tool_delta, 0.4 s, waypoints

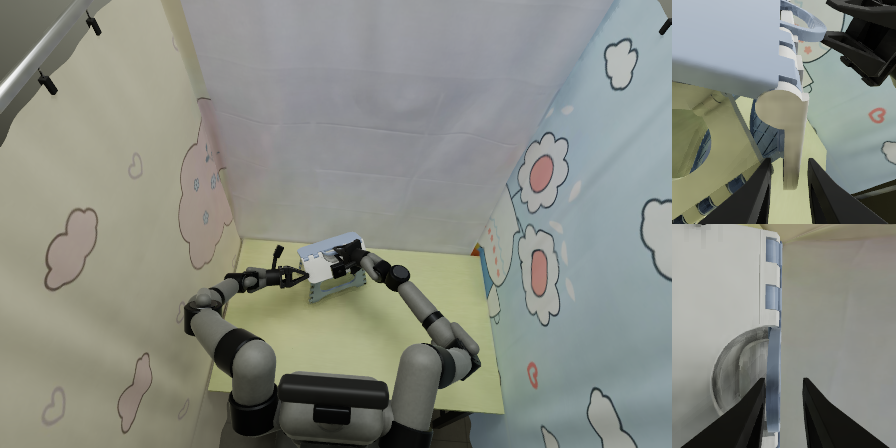R 33 1150 654, -69 51 51, -22 -82 53, 23. L -74 1212 595, 98 13 15, 19 -81 -55, 23. Camera 1408, 2 83 56, 100 -3 0

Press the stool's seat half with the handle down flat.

R498500481509500506491 L521504475515490521506
